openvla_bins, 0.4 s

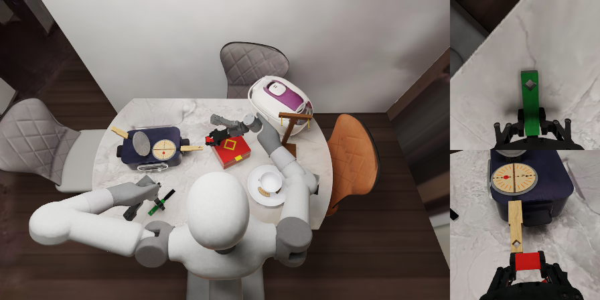R -84 -49 1217, -83 28 48, -3 -88 47, 30. L -336 275 1199, -2 51 86, -75 -57 32, 20. Camera 1202, -1 -47 -88

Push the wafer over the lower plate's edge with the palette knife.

128 128 128 128 128 128 65 130 108 95 130 139 103 24
